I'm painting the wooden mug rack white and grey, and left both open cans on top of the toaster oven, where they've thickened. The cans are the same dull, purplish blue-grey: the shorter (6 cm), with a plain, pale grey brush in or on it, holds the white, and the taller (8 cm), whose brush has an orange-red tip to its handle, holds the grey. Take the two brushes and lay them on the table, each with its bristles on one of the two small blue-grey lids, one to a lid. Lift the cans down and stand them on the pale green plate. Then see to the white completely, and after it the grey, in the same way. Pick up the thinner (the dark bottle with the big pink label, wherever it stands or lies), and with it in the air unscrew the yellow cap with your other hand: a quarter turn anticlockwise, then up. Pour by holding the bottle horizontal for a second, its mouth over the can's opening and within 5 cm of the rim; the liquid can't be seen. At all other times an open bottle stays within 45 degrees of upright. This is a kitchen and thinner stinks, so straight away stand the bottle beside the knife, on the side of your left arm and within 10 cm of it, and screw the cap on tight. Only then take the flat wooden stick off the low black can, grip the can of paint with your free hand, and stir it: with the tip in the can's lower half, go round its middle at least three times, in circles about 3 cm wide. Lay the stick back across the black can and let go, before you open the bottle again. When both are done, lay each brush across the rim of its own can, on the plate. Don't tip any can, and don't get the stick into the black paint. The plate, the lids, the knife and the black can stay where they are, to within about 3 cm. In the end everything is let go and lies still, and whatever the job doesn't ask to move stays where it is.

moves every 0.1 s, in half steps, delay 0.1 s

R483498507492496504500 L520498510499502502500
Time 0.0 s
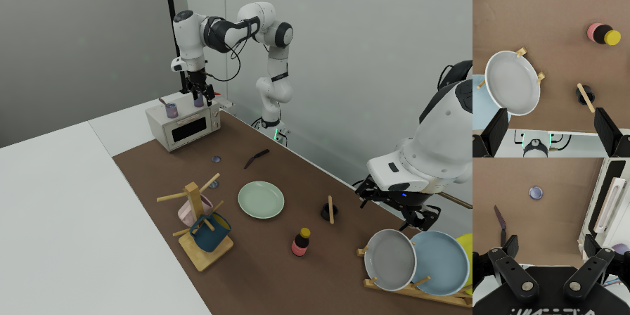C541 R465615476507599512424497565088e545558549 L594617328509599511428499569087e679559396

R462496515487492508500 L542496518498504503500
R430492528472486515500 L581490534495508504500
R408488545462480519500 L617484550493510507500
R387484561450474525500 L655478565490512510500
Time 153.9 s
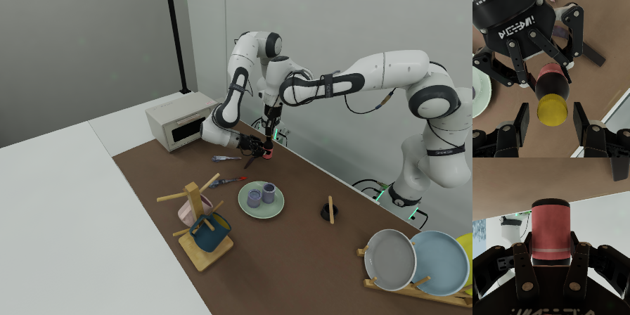C541 R544670460591541508491499600050e530567533 L543650459500600499533501595049e653569413

L498504503506500502500
hold
L498498503
L498496503
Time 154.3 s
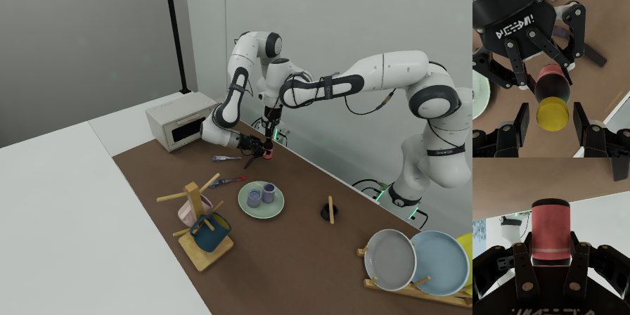C541 R544670460591541508491499600050e530567533 L542651458500600499533501595049e653569413

L499498504
L501498506
L504500508
L504500508
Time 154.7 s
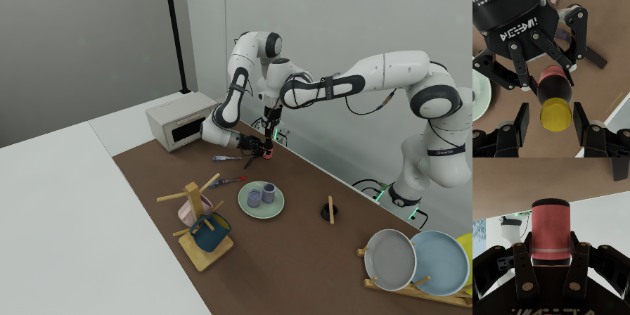C541 R544670460591541508491499600050e530567533 L542651458499600500533500595049e653569413

L503500507
hold
hold
hold
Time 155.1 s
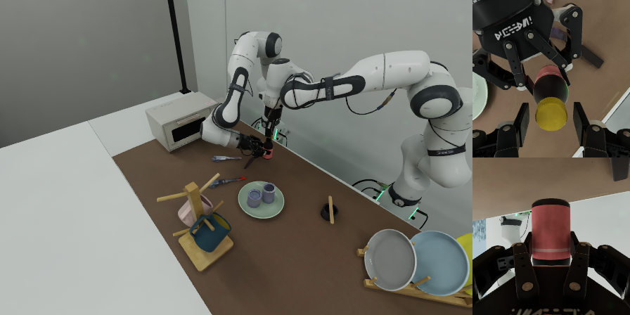C541 R544670460591541508491499600050e530567533 L542651459500600502533499595049e653569413

hold
hold
L498500499500498500460
L498500499500498500460
L498500499500498500460
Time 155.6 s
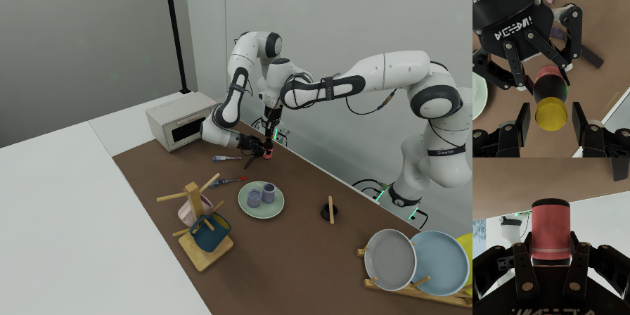C541 R544670460591541508491499600050e530567533 L542651459500600502533499595039e653569413

L500500500500500500469
L500500500500500500469
L500500500500500500469
hold
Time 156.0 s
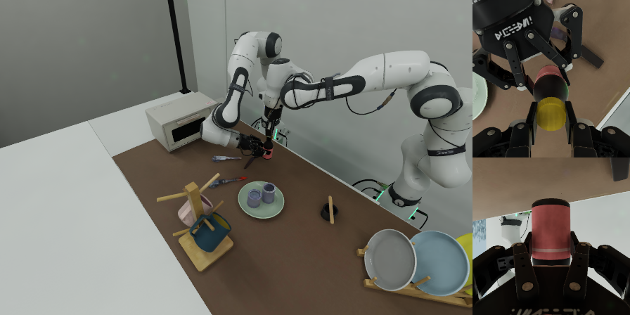C541 R544670460591541508491499600050e530567533 L542651459500600502533499595031e653569413

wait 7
L500500500500484500490
L500500500500468500490
L500500500498446499490
L500500500500430497490
L500500500500420497490
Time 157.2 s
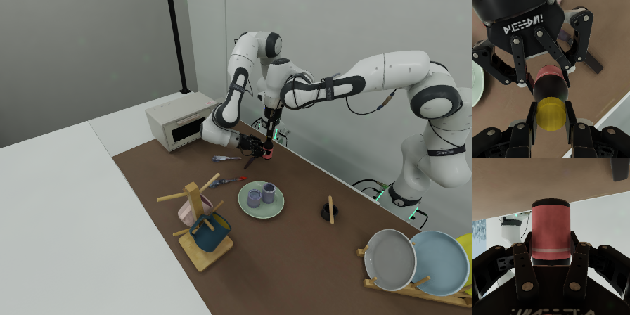C541 R544670460591541508491499600050e530567533 L542651459500600502517498599031e653569413

L500500500498416499490
L500500500498416499490
L500498500497416498490
L500498500498416499490
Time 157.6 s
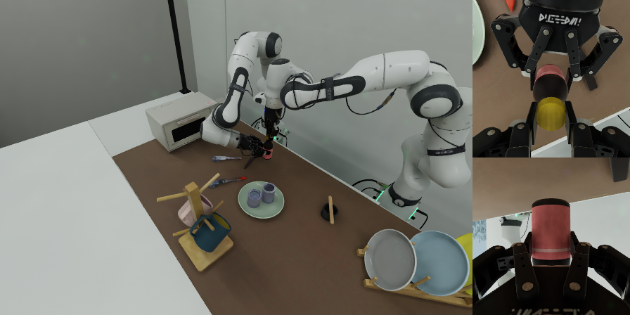C541 R544670460591541508491499600050e530567533 L542651459500600502475498597031e653569413

L498498499497418498490
L498498499498420499490
L498500499497422498490
L498498499497428498490
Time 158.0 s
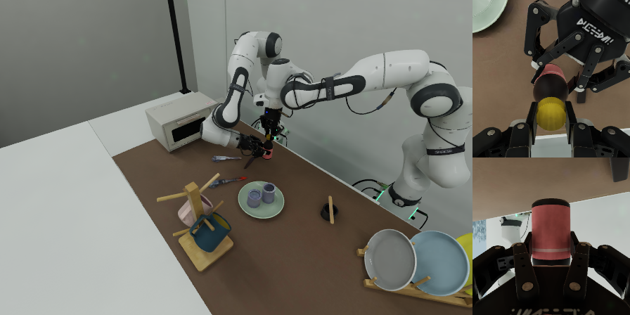C541 R544670460591541508491499600050e530567533 L542651459500600502438498578031e654569414

L498498499497434498490
L500496500498440499490
L501494498498442499490
L501494498498448499490
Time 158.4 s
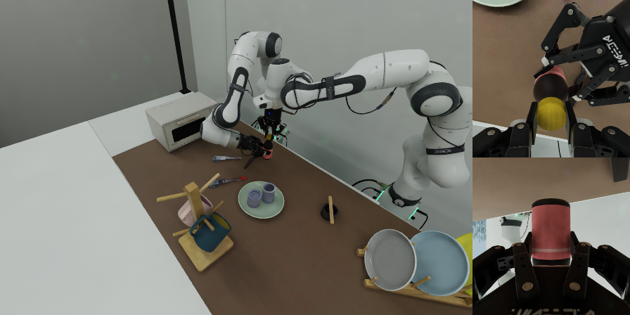C541 R544670460591541508491499600050e530567533 L542651459500600502416498554031e654568414

L501496498497454498490
L501498498497468498490
L501498498497482498490
L501498498497490498490
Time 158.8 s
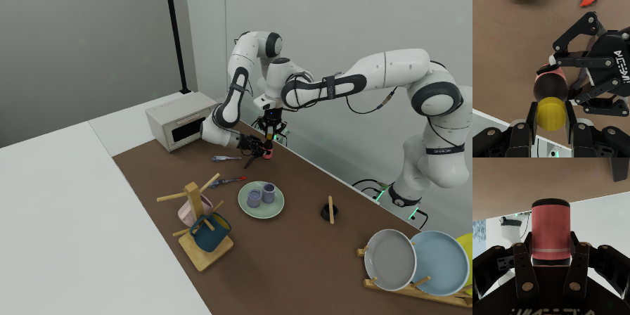C541 R544670460591541508491499600050e530567533 L542650459499600503406498535031e654568415

L500500497497494498490
L500500497497496498490
hold
hold
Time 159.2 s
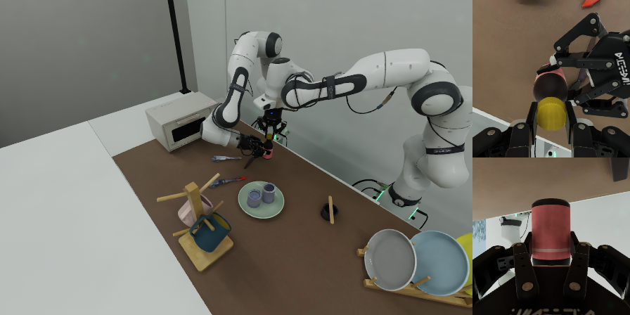C541 R544670460591541508491499600050e530567533 L542650459499600503406498533031e654568415

hold
hold
hold
hold
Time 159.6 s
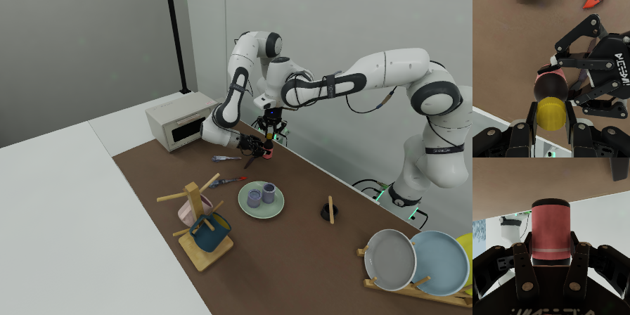C541 R544670460591541509491499600050e530567533 L542650459500600502405499532031e654568415

L500504497
L500506497
L498504499
L498504499
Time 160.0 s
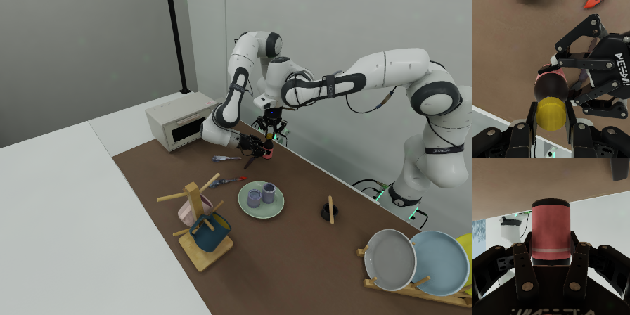C541 R544670460591541509491499600050e530567533 L542650459500600502405500532031e654568415

hold
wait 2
L500480497
L498460496
L498444496
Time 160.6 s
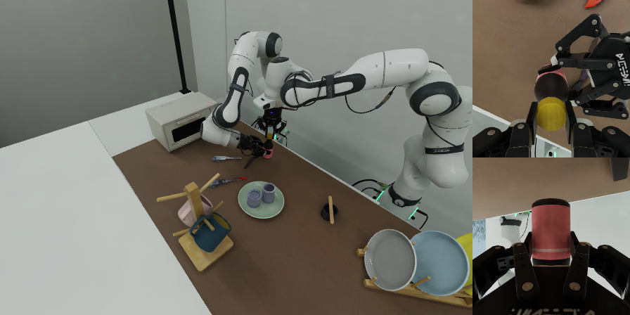C541 R544670460591541509491499600050e530567533 L542649459501600502405500532031e654569416

L500434497
L521450505500504503490
L542468513500506503490
R491494479502508504490 L587484526500514503490
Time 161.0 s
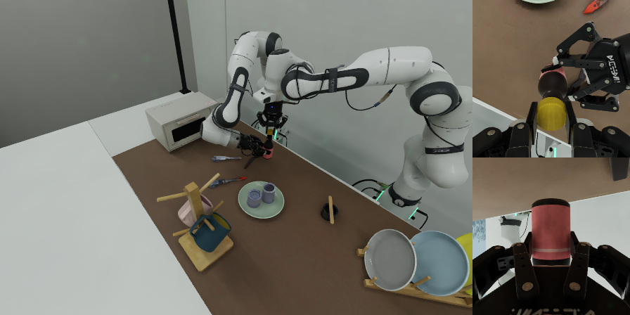C541 R544669460591541509491499600050e530567533 L543642458502600501405501532031e655568416

R483490458504514508490 L627490535500518503490
R468480418506528516490 L670492541502524504490
R456470380508540523490 L696492543504526505490
R446460350509548529490 L710492538504528508490
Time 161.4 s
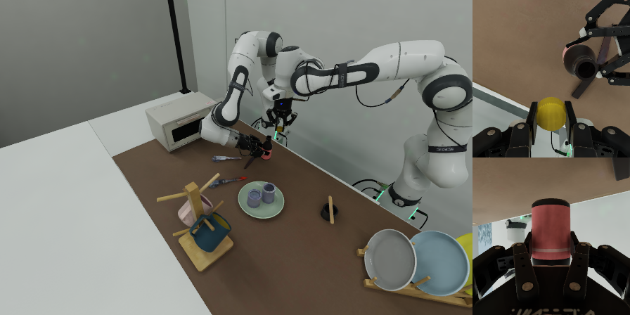C541 R542669456589545504498497600050e531566533 L557641463504600500408504539031e665564416

R443456336511552530490 L715496534503528510490
R444454329512554531490 L695500527503524510490
R445456327511556530490 L674506522505522511490
R450474343513550529490 L632508516505518511490
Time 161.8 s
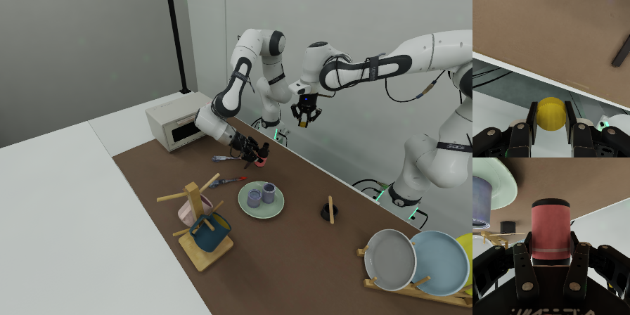C541 R533663435579559486523493597050e534565534 L585639469505600499413505550031e688558417

R456490360515544531490 L599510513505514511490
R471518400516530526490 L560512509506510509490
R479542433517518524490 L531512508507506507490
R486556458516510519490 L513512509507504507490
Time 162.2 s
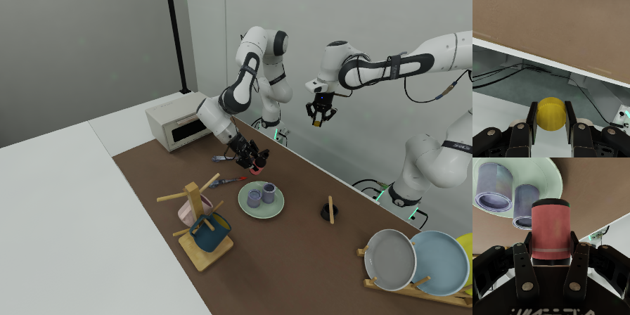C541 R528660419565572476543492590050e536565532 L600639470503600498416504554031e703557416

R486564468517506517490 L506510509506504505490
R487564471517506517490 L505508511506504505490
R487562471517504517490 L505506511506504505490
R489558470519504521490 L506506509505504506490
